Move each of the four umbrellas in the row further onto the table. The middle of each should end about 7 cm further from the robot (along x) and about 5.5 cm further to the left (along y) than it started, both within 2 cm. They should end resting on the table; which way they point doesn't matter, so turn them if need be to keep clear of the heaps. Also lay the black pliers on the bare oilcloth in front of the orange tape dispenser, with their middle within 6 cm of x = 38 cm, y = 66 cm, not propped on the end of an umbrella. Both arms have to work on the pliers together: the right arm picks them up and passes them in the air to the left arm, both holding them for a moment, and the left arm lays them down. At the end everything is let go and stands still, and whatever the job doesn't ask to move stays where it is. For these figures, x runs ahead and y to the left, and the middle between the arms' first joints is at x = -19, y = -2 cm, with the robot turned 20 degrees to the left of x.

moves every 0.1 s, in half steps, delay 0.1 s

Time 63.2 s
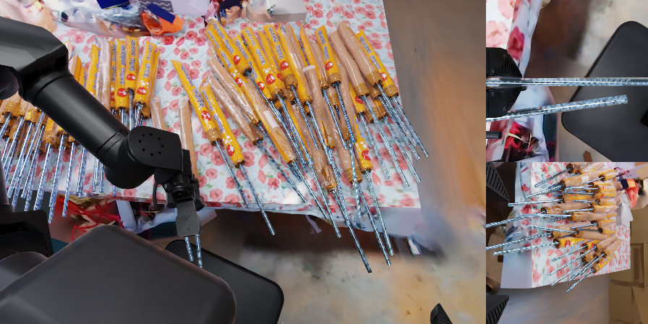C566 R601631241502559581600501497108e546643159 L467686293500600500402500481012e404573322

L520502578502484500490
L519502582502484500490
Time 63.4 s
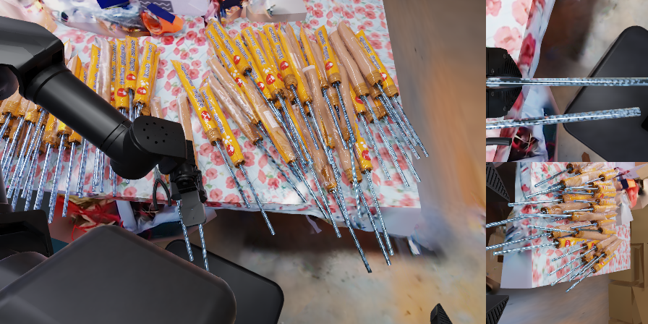C566 R601631241502559581600501497108e546643159 L468686299500600499403500477012e403573322

L516502579502484500490
L511502561502488500490
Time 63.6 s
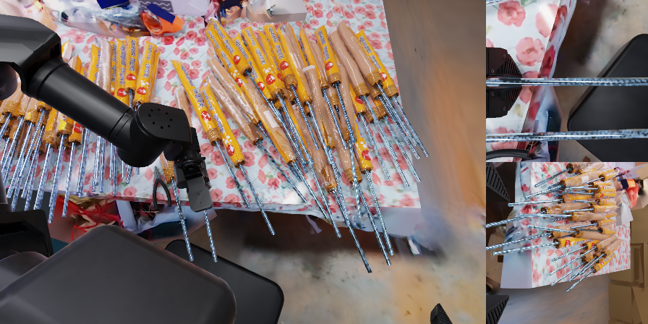C566 R601631241502559581600501497108e546643159 L470686307500600500404500472012e403573321

L510500547500492500490
L504500524
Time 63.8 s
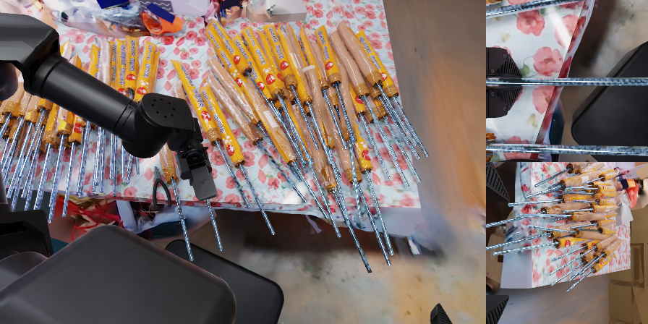C566 R601631241502559581600501497108e546643159 L472686313500600500405500469012e403574321

L501502512
hold
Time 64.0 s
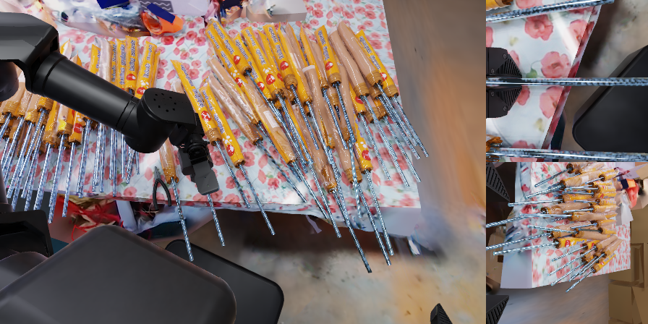C566 R601631241502559581600501497108e546643159 L472686315500600500405500468012e403574322

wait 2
L500500500500500500516
L500498500500500500516
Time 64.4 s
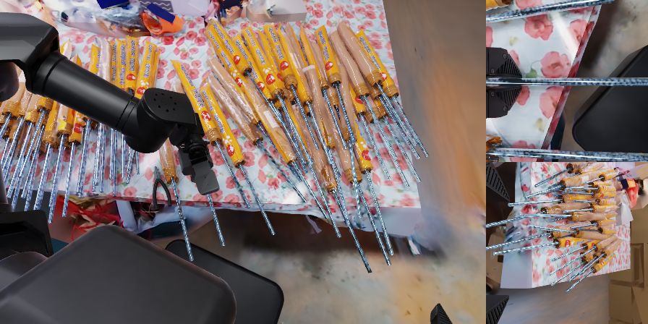C566 R601631241502559581600501497108e546643159 L472686315500600500405500468012e403574322

L500480500500500500514
L500460500500500500506
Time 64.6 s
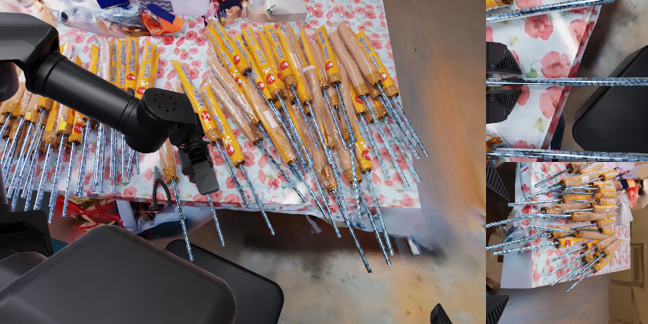C566 R601631241502559581600501497108e546643159 L472686315500600500405500467023e403573321

L496436484
L487422466
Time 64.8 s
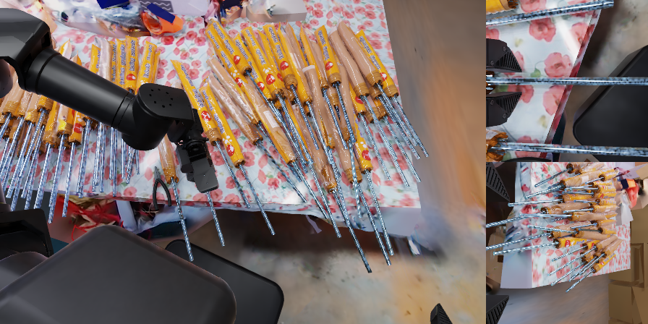C566 R601631241502559581600501497108e546643159 L471681315500600500406500467026e401571320

L471450433
L457484406
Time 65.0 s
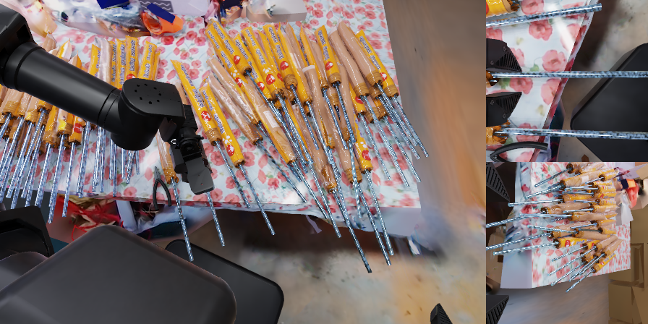C566 R601631241502559581600501497108e546643159 L469674310500600500406500467026e397568319

L450500391498502500505
L453502396498504500505
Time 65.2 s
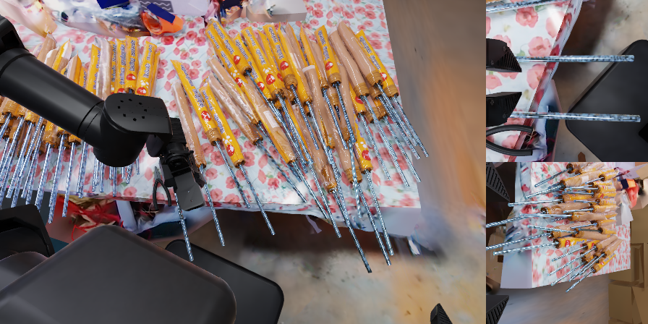C566 R601631241502559581600501497108e546643159 L465673301500600501406500467027e394567318

L463502421
L472502439
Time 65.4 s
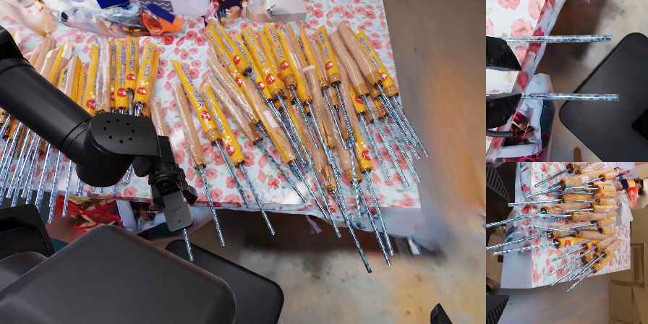C566 R601631241502559581600501497108e546643159 L460673291500600501405500467030e394568318

L486500469
L495500487
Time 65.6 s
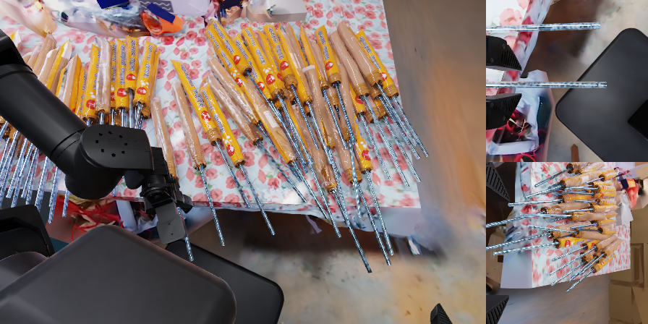C566 R601631241502559581600501497108e546643159 L458674287500600500405500468031e394568318

hold
hold
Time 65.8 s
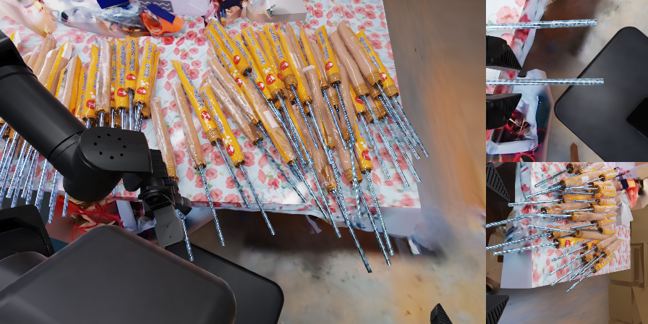C566 R601631241502559581600501497108e546643159 L458674286500600500405500468031e394569318

L500518498
L500538500
L496548499
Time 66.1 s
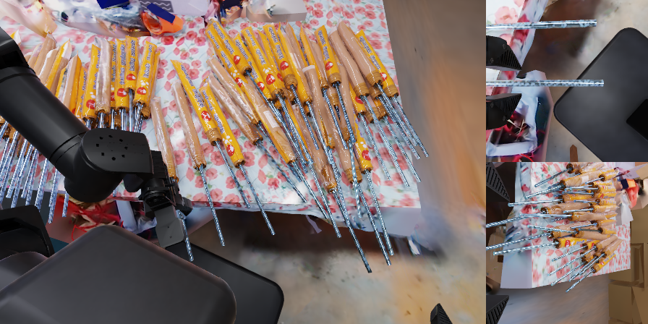C566 R601631241502559581600501497108e546643159 L458676286501600500405501468031e395570318

L496546499
L497538497
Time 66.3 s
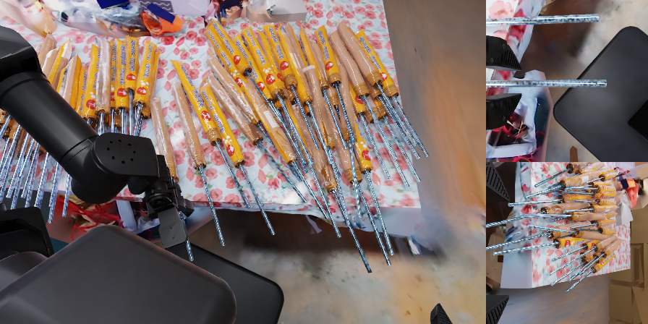C566 R601631241502559581600501497108e546643159 L458681286501600500405501468031e397572320

L498532499
L498520499502500500469
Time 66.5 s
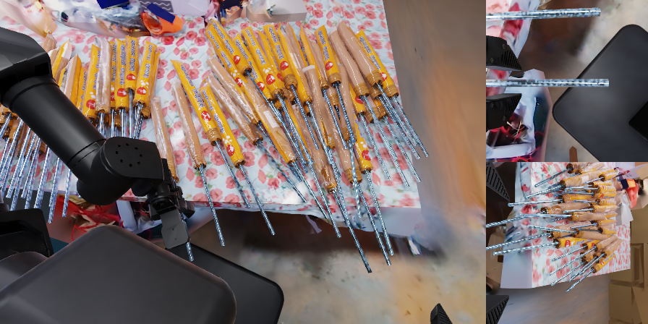C566 R601631241502559581600501497108e546643159 L458684286501600500405501468031e398574321

L498508499502500500469
L499502496500502500479
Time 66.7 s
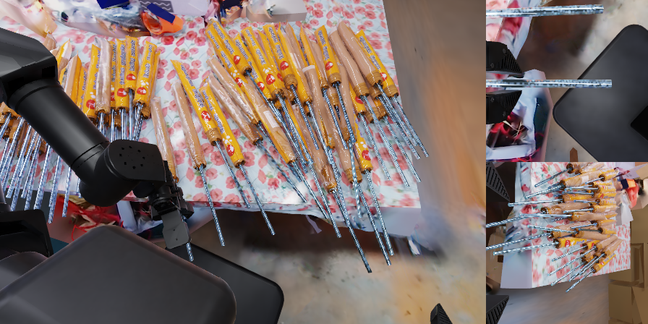C566 R601631241502559581600501497108e546643159 L458686286501600501405501467017e399575321

L500502498498500500489
L498500515498502500489
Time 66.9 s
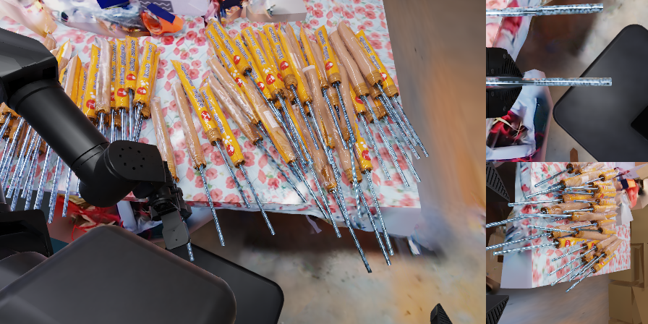C566 R601631241502559581600501497108e546643159 L458686286501600501405501468012e399575321

L498500533500504500489e490470492
L501500560502504500490e482466488
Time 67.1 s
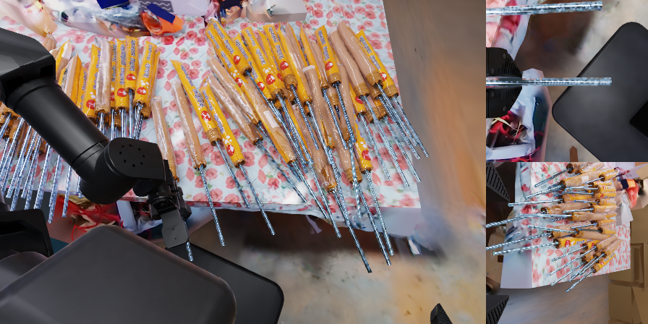C566 R601631241502559581600501497108e546643159 L457686287501600499405500470012e398574320

L501500576
L501500578
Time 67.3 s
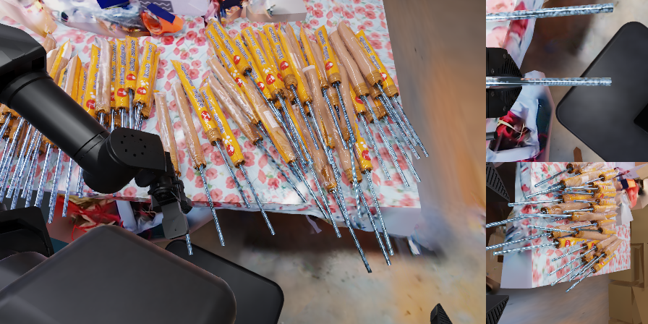C566 R601631241502559581600501497108e546643159 L458686292501600499404500472012e397571319

L503500576
L503500561
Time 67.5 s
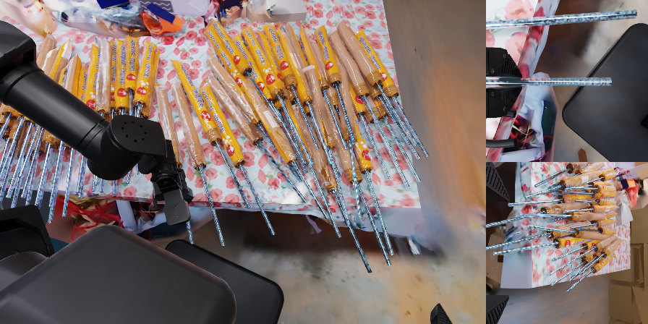C566 R601631241502559581600501497108e546643159 L458686299501600499404500472012e394569318

L503500551
L501500527
